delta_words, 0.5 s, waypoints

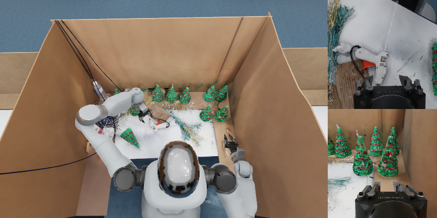R 445 1229 424, -2 46 89, 100 1 2, 31. L -141 1240 550, 20 97 -15, -79 7 -61, 66. Camera 1354, -1 89 46, 100 2 0

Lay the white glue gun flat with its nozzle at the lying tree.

R right 0 open 1 L right 14 down 15 away 16 cw 11 tipleft 5 close 1
